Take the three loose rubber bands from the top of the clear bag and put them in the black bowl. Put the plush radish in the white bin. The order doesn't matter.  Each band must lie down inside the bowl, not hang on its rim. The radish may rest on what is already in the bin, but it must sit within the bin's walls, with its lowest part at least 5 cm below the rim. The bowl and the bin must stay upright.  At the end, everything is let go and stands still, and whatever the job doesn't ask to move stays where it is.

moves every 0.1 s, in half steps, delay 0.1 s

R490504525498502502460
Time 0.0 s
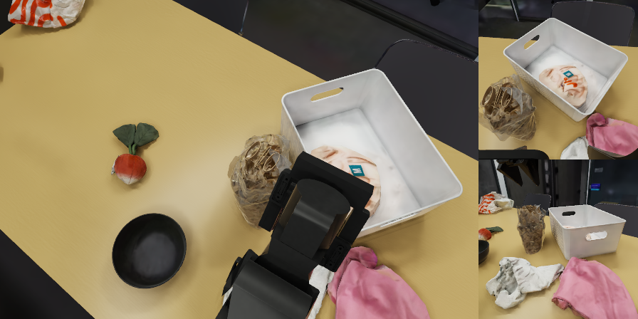C563 R529635291541564565585499448074

R479510550496502502460
R464522587493504505460
R459542611489508509480
R460560625487514511500
R460568627487516511500
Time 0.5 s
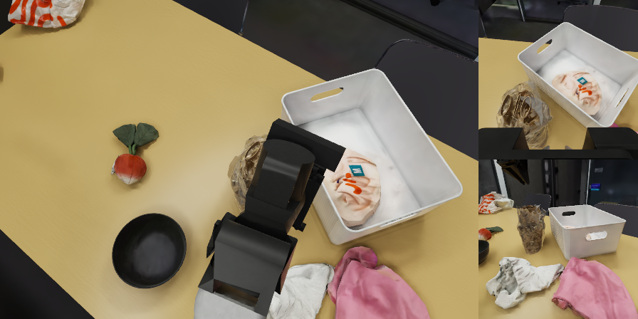C563 R520636309538566565587499450019

R467572613489518509500
R472572600491516505500
R483570577494514503500
R490566565496512502500
R497556548498510502500
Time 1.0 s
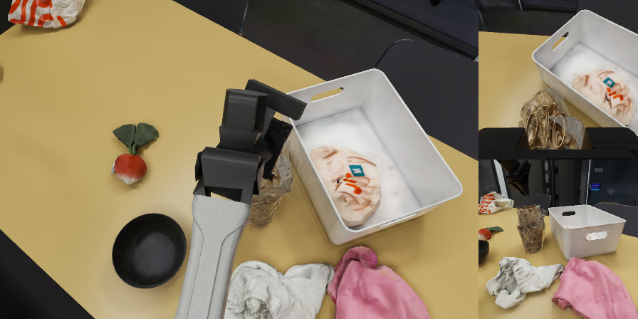C563 R513648327538570560585499447017

R500548540498508500500
R502534526498506500500
R502530516
R501528510
R501526508496504502500
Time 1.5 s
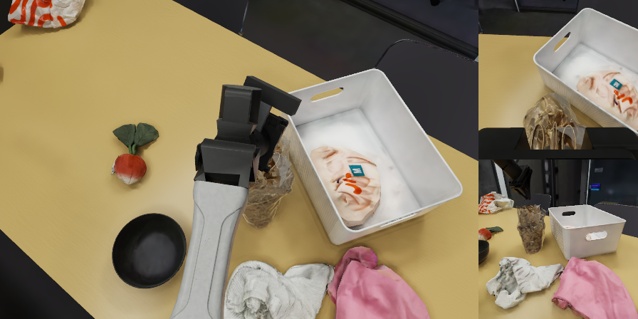C563 R513651333540569560583499445017

R499528506494504501500
R500528504494502501500
R500526504494502501500
R500520502
R500512500
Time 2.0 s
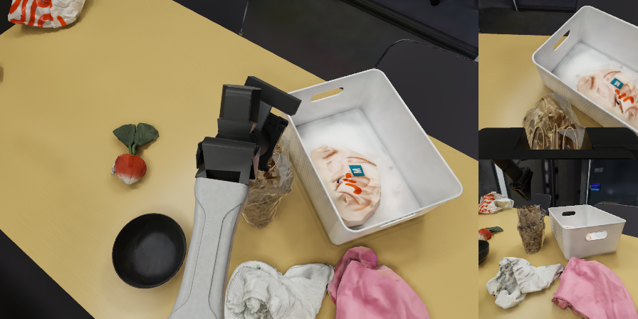C563 R513654333541570559583499444017

R498508498
R498506498
R498506498
R500504498
hold
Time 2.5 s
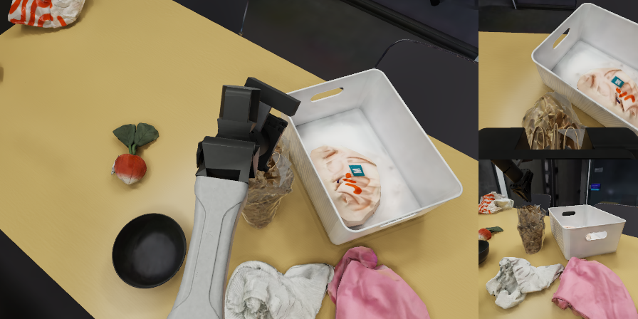C563 R513655334541571558582499443017

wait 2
R498510500
R494518501
R494524501
R494518503
R497508506506500499500
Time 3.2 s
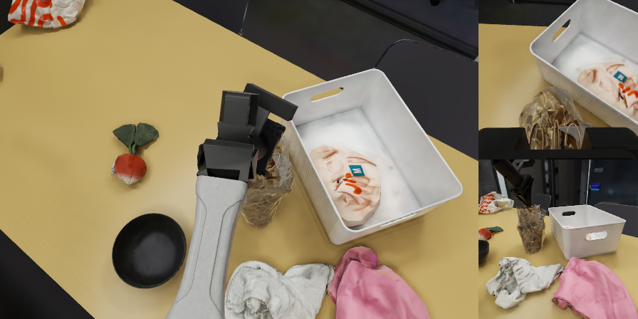C563 R512661333540573555583497444017

R500500504508500499500
R500490504508500499500
R500486502508500499500
R500484502508500499500
R498486498506500501500
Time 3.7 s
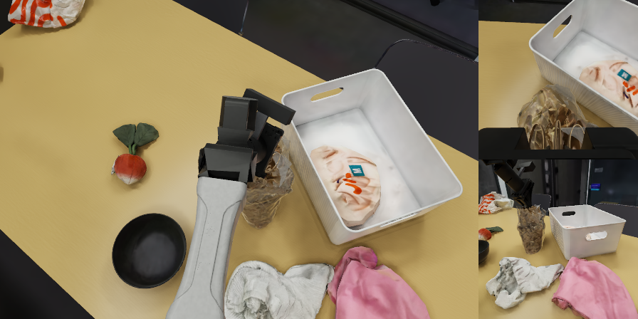C563 R512664334541572556583497444017

R498486498
R498484498
R498484498
R498484498
R498486498
R498486498
R498486498
R498488498
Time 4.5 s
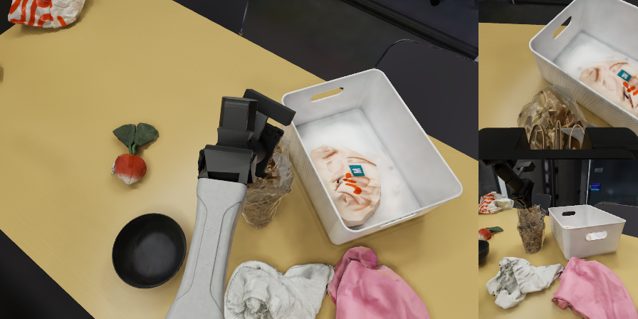C563 R512663334541572557582498443017

R498490498
R498496500
hold
hold
hold
